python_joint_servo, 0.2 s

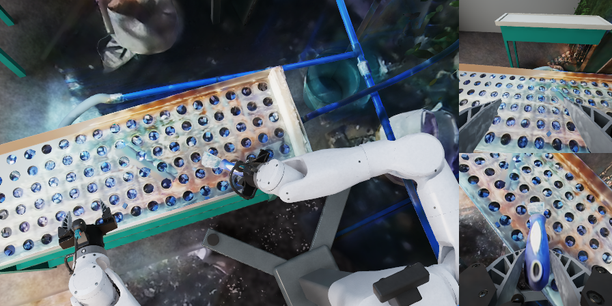R joints 3 -86 -8 -84 138 43 -57, 452 166 151, 39 23 -89, 66 -74 10, 30. L joints 74 5 -71 -73 -82 31 -23, 501 589 265, 82 -1 -57, -1 -100 0, 83. Camera 251 293 1465, 20 -8 -98, -39 -92 0
right.servo_j([0.056, -1.505, -0.131, -1.465, 2.413, 0.742, -0.994])
right.gripper.move(0.030)
left.servo_j([1.284, 0.081, -1.235, -1.275, -1.433, 0.540, -0.404])
left.gripper.move(0.083)

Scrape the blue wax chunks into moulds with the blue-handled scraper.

right.servo_j([0.057, -1.422, -0.146, -1.562, 2.232, 0.810, -0.857])
right.gripper.move(0.000)
